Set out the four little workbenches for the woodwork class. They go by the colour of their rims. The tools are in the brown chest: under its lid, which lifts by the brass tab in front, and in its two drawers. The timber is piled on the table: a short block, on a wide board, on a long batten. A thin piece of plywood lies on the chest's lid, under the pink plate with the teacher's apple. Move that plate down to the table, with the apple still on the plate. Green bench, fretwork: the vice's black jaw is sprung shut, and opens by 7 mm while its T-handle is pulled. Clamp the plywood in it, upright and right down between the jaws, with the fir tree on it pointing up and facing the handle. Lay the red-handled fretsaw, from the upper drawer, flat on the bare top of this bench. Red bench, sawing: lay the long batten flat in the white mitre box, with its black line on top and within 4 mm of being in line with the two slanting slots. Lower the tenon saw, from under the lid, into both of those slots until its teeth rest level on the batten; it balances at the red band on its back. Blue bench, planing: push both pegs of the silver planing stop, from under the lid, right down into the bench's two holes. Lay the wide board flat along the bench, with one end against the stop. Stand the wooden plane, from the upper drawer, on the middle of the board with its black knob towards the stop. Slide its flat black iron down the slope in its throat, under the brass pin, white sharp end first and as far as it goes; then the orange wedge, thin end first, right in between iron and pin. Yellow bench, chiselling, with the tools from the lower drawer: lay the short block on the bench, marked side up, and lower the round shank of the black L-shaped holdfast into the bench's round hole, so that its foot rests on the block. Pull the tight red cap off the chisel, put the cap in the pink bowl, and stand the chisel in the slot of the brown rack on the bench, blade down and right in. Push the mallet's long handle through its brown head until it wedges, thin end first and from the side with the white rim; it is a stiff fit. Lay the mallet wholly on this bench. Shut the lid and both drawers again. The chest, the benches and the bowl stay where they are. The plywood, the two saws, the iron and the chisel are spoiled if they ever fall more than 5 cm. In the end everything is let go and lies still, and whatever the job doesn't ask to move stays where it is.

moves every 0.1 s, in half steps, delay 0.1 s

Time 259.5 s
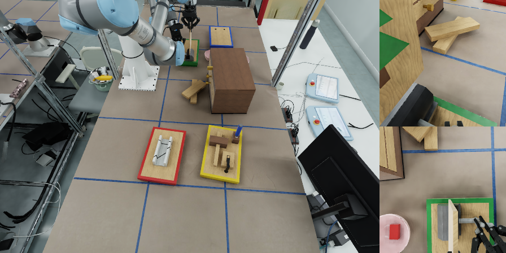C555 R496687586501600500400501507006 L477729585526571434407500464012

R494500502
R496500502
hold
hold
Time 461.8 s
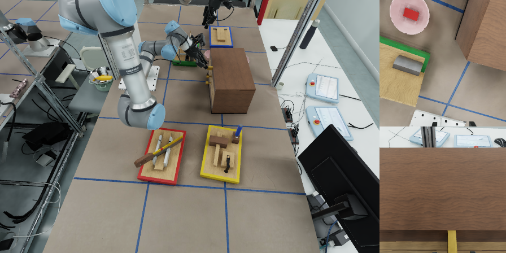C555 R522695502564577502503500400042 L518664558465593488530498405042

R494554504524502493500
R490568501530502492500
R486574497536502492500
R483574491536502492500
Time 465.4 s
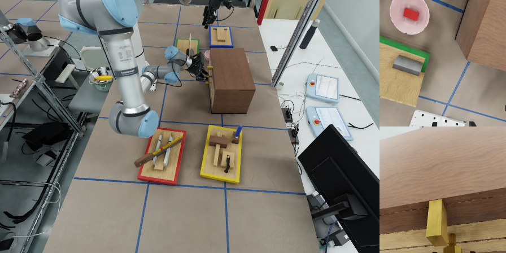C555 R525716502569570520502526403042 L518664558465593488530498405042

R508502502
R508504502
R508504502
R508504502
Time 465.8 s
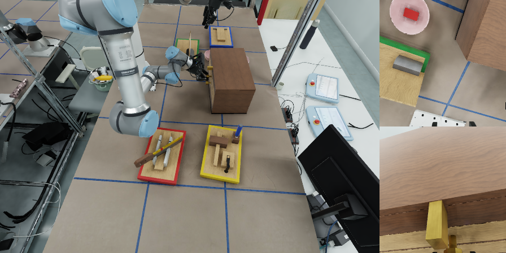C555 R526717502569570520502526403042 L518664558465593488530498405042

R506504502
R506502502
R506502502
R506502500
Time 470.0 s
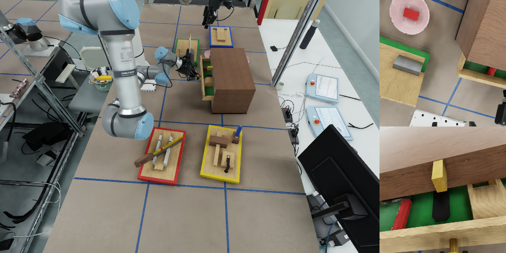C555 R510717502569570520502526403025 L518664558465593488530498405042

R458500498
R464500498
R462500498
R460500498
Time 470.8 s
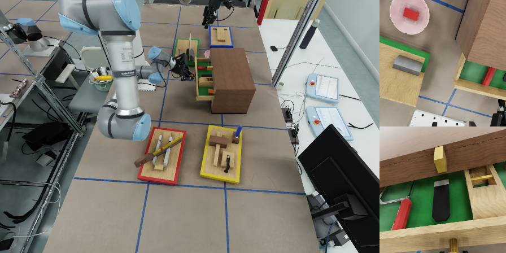C555 R500717502569570520502526403025 L518664558465593488530498405042

R460500496
R458500496
R464500498
R462500498
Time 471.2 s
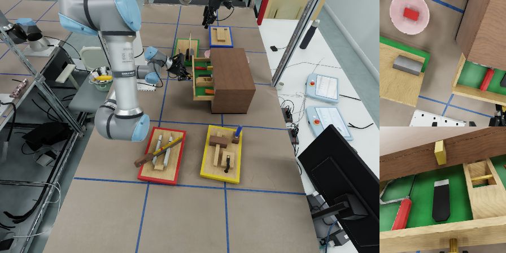C555 R495717502569570521503526403025 L518664558465593488530498405042

R464500496
R464500496
R464500496
R466500498
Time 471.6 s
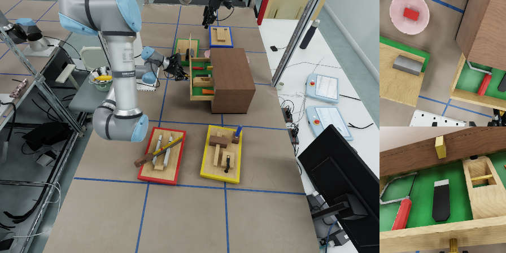C555 R491717502569570521503526403025 L518664558465593488530498405042

R470500498
R472500497
R478500497
R480500497
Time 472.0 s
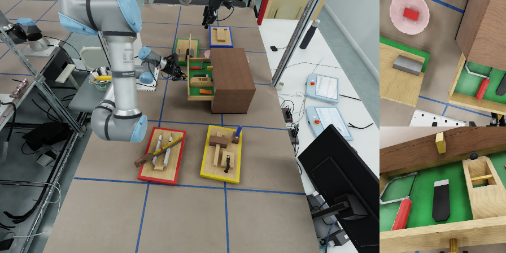C555 R487717502569570521502526403025 L518664558465593488530498405042

R482500497
R484500497
R484500497
R484500497
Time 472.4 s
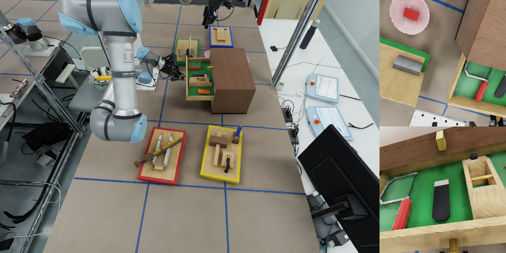C555 R485717502569570521502526403025 L518664558465593488530498405042

R486500497
R488500497
R488500497
R490500497
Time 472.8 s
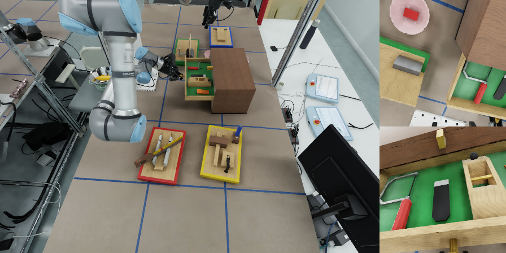C555 R483717502569570521503526403025 L518664558465593488530498405042

R490500497
R492500496
R492500496
R492500498
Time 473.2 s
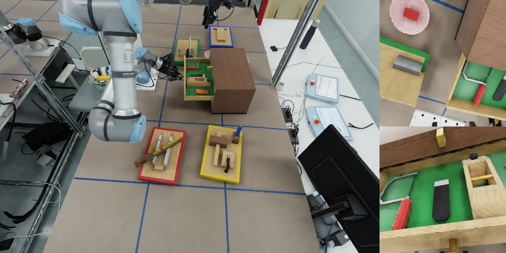C555 R482717502569570521503526403025 L518664558465593488530498405042

R492500498
R492500498
R492500498
R492500498
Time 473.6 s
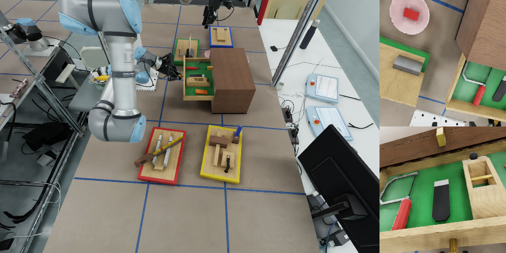C555 R481717502569570520502526403025 L518664558465593488530498405042

R492500498
R492500498
R494500498
R496500498
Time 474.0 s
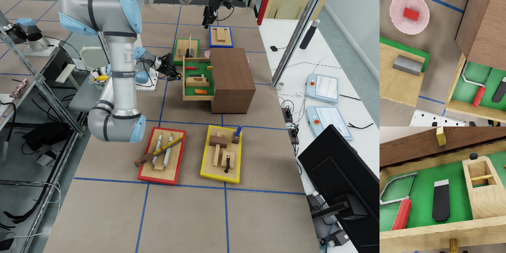C555 R480717502569570520502526403025 L518664558465593488530498405042

hold
hold
hold
R500500498500500500514
R500500498500500500512
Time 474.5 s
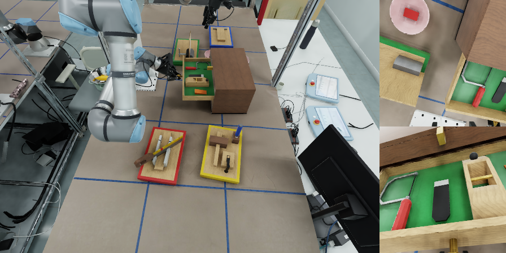C555 R480717502569570520502526403025 L518664558465593488530498405042

R500500498500500500512
R500500498500500500512
R500502498500500500508
hold
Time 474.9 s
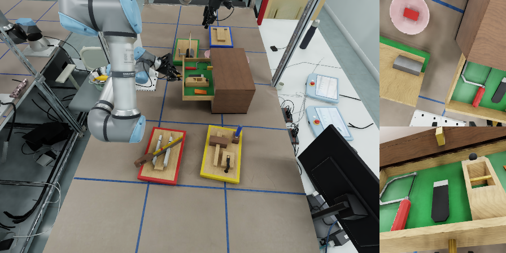C555 R480717501569570520502526403037 L518664558465593488530498405042

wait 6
R492494498
R484486497
R478476495
R472468493
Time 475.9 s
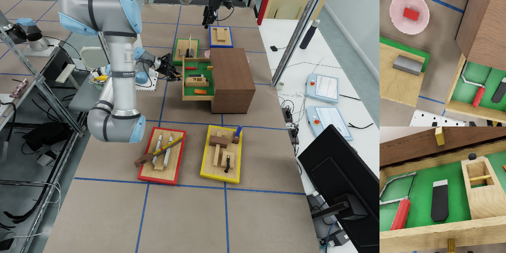C555 R479717501569570520502526403037 L518664558465593488530498405042

R476470493
R478466495
R482462495
R486466497
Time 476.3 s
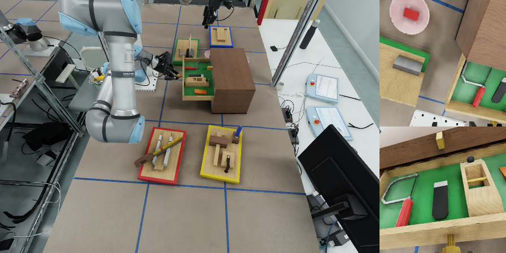C555 R476714500569570520502526403037 L518664558465593488530498405042

R490462499
R494458500
R496462500
R498458500
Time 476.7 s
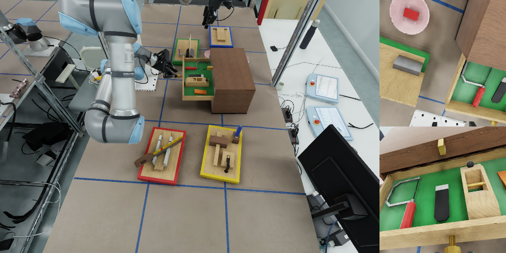C555 R475709500569570520502526403037 L518664558465593488530498405042

R498456500
R498462500
R498460500
R498460502
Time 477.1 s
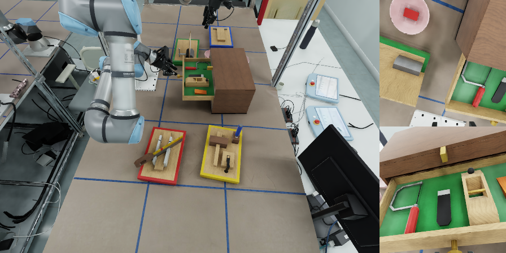C555 R475705500569570520502526403037 L518664558465593488530498405042

R498468502
R498476502
R498484502
R498490502
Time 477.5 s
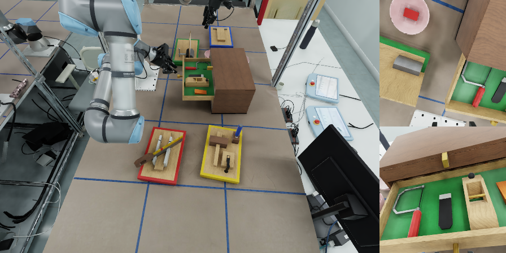C555 R475701500569570520502526403037 L518664558465593488530498405042

R498494502
hold
hold
hold
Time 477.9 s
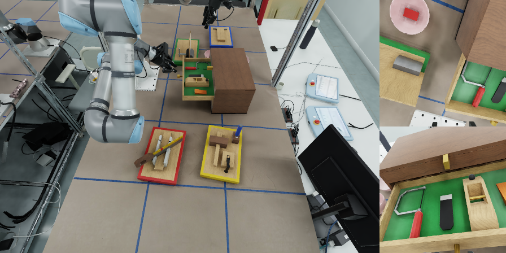C555 R475700500569570520502526403037 L518664558465593488530498405042

R505504488
R520510453496500500500
R539514402490500503500
R560514341484498503500
R575508284478498505500
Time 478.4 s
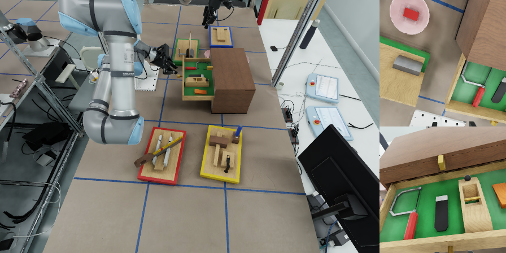C555 R476701495569570519502525403037 L518664558465593488530498405042

R578494236474498505500
R561488282480498505500
R552470263478500507500
R539452254478500507500
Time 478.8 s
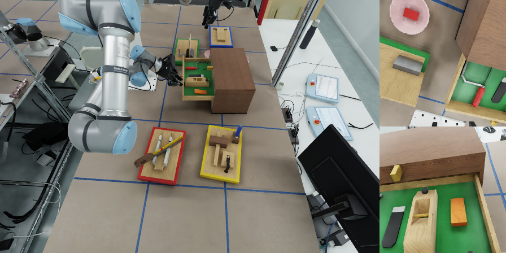C555 R485701468567573514503516401037 L518664558465593488530498405042

R526456304482500507500
R515442293482500507500
R501430296482500509500
R491422300482500509500
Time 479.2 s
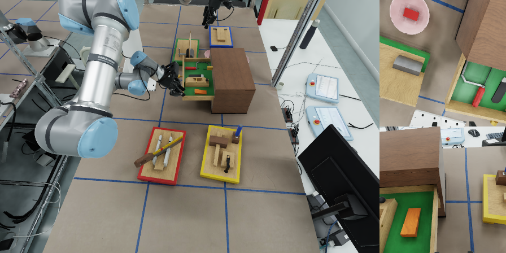C555 R489696443565576508502508400037 L518664558465593488530498405042

R485422321484500509500
R483436363488500507500
R485456409492500504500
R491472446
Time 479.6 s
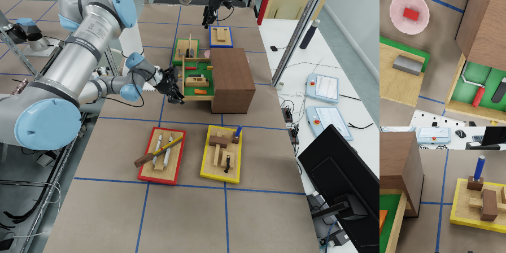C555 R488687421562578503502502400037 L518664558465593488530498405042

R495486472
R497492486
R500496492
R500498496
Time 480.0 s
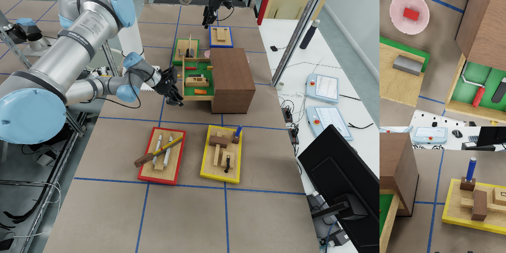C555 R487685417561579502502500400037 L518664558465593488530498405042

hold
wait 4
L498510498502502500500
L489536491508506494500
L477572477513514487500
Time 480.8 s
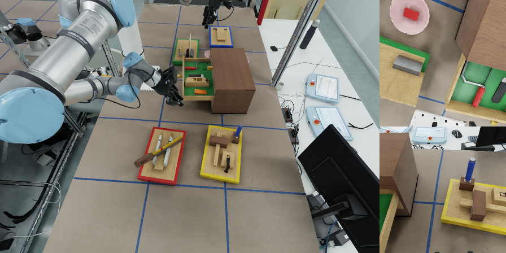C555 R487685416561579502502500400037 L518664558465593488530499404042

L464612460519524477500
L451646439520530467500
L439670413518534457500
L428676390513536449500
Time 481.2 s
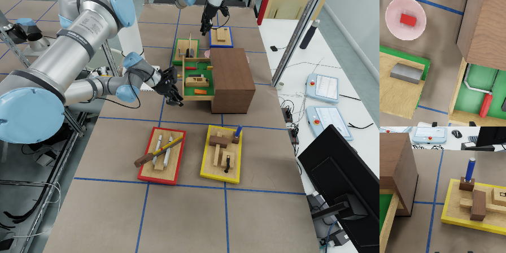C555 R487685416561579502502500400037 L514675554472596497521503402042

L419670368505532444500
L410652355497528444500
L408626355489522446500
L413598368486516455500
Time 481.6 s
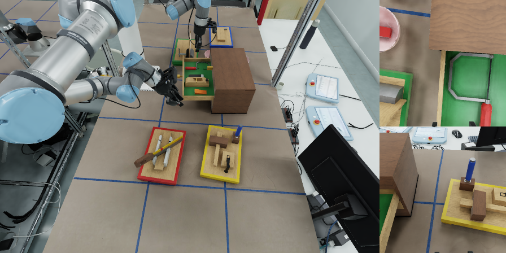C555 R487685416561579502502500400037 L505696539494600503508504400042

L428568398486510467500
L450542431489506479500
L470524460493504488500
L485514481498502494500
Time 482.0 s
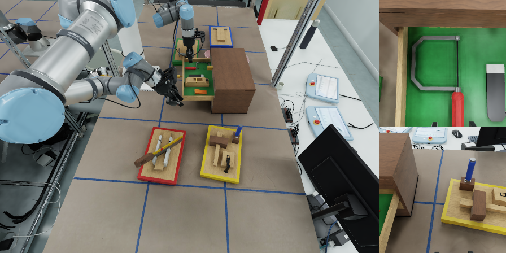C555 R487685416561579502502500400037 L496705526510600498502498400042

L493508490
L496506496
L498504498
hold
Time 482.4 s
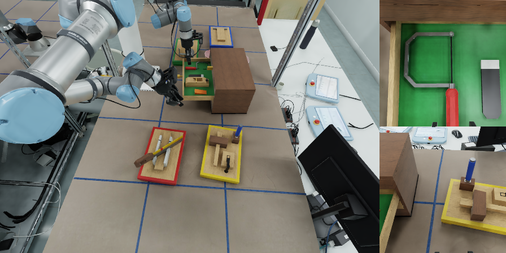C555 R487685416561579502502500400037 L495706524511599497502497400042

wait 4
L510502499
L518508499
L526514499
L532518500
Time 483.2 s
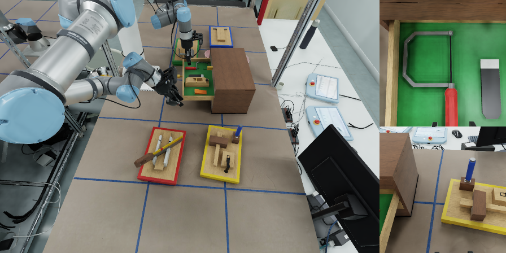C555 R487685416561579502502500400037 L495707524511599497502497400042

L530518498500498500500
L526520499
L520522499
L516522499
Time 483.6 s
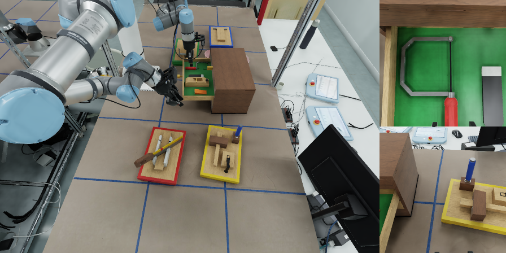C555 R487685416561579502502500400037 L498709524511599497502497400042

L512522501
L510518501
L508518504
L506518506
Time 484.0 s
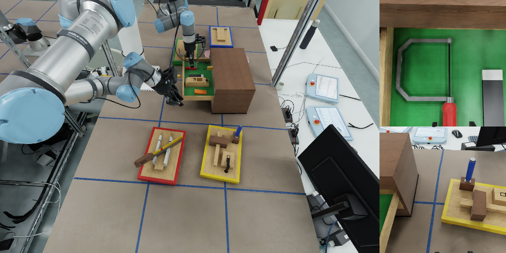C555 R487685416561579502502500400037 L499712523511599497502497400042

L506518506
L506518504
L504518504
L504516504
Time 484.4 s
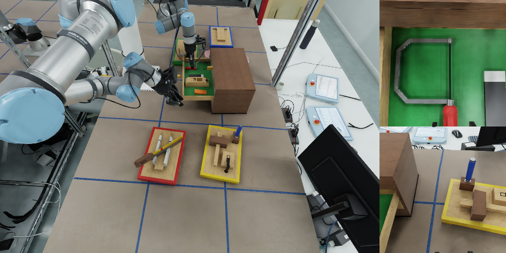C555 R487685416561579502502500400037 L500713523511599497502497400042

L504516504
L502514504
L502512504
L502510504
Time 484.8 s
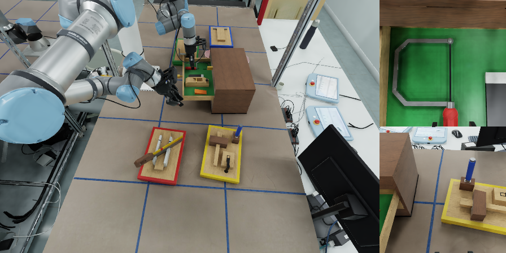C555 R487685416561579502502500400037 L500715523511599497503497400042

L500510504
L500512504
L500512504
L500512504
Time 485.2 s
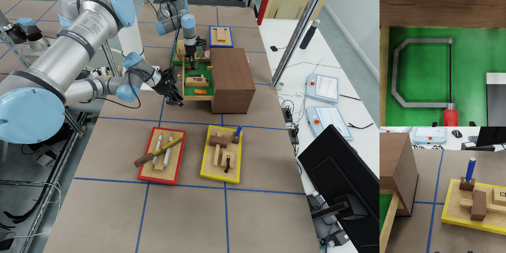C555 R487685416561579502502500400037 L500716523511599497503497400042

L500512504
L502512504
L502512504
L502512504
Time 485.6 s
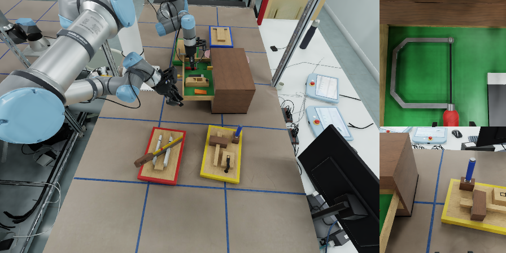C555 R487685416561579502502500400037 L501717523511599497503497400042

L500512504
L500510504
L500508504
L500506504
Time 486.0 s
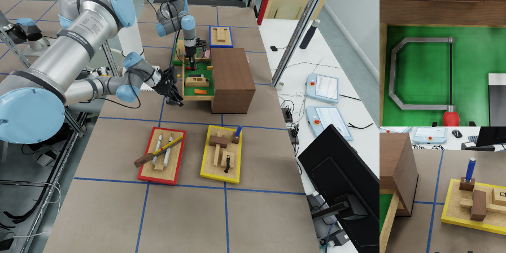C555 R487685416561579502502500400037 L501718523511599497503497400042

L500506504
L500504504
hold
hold
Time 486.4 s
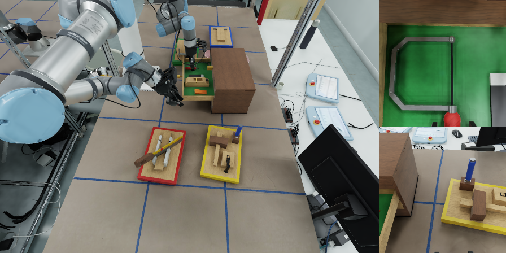C555 R487685416561579502502500400037 L501718523511599497503497400042

hold
hold
hold
L500498498498500500460
L500498498498500500460
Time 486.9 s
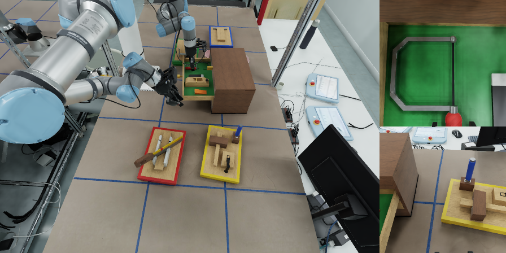C555 R487685416561579502502500400037 L501719524511599497503497400042

L500498498498500500460
hold
L500498500500500500473
L500498500500500500480
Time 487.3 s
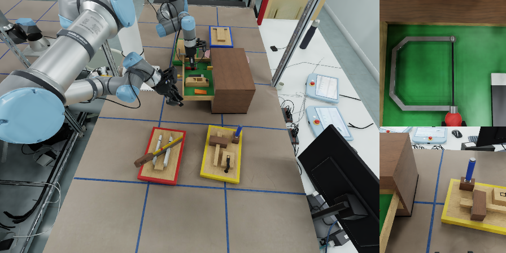C555 R487685416561579502502500400037 L501718523511599497503496400020

L500500500500500500480
L500500500500500500480
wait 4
L500492500
L500482500
L498470500
L498460500
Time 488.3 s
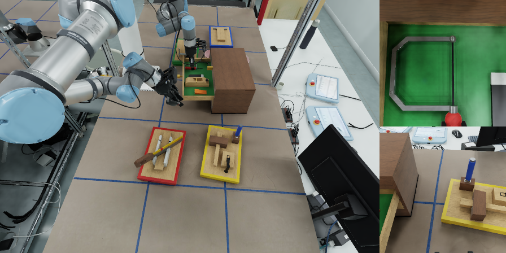C555 R487685416561579502502500400037 L500718524511599497503497400020

L498464498
L498460498
L498458498
L500464498
